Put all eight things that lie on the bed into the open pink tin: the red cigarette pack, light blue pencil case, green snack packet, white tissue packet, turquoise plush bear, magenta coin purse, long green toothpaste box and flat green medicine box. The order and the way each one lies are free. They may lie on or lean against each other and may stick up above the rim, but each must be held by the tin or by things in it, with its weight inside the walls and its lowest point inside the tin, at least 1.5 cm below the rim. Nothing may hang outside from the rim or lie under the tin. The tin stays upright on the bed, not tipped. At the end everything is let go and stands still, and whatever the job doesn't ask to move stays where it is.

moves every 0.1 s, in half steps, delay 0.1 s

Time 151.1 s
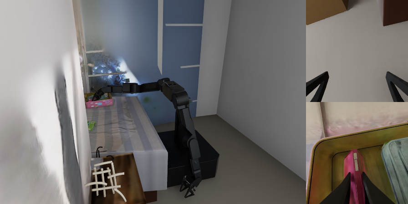C521 R336681726429567476478511597018e446646754 L557819551429558460475532591099e576715582

R498500493
R498500493
R498500493
R498500493
R497500495
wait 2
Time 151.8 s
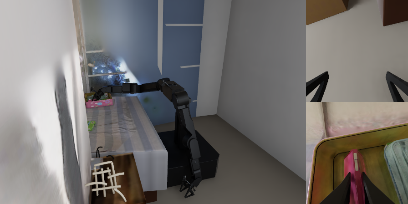C521 R336681724430567476477511597018e446646753 L557819551429558460475532591099e576715582

hold
hold
R499498502499500502524
R500498500499500502524
R500498500500500500521
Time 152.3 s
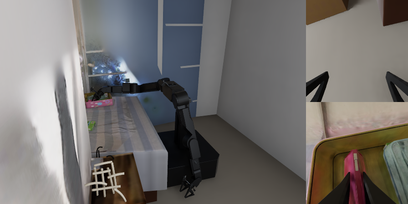C521 R336681725429566476478512597029e446646753 L557819551429558460475532591099e576715582

hold
hold
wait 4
R500492500
R500484500
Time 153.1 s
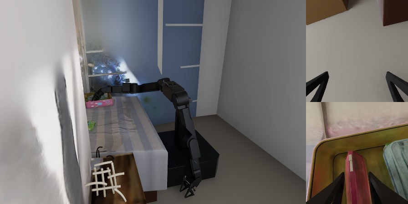C521 R336681725429566476478512597041e446646753 L557819551429558460475532591099e576715582

R501464498
R499440496
R506422469500492508500
R513420452500486508500
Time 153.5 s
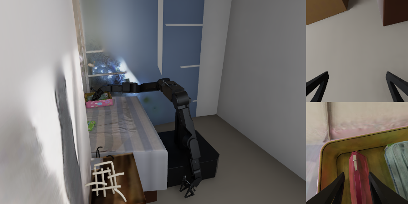C521 R336677723431568475477512597041e445645753 L557819551429558460475532591099e576715582

R521446437502482507500
R523464432502484507500
R526480426502482507500
R527496422503480505500
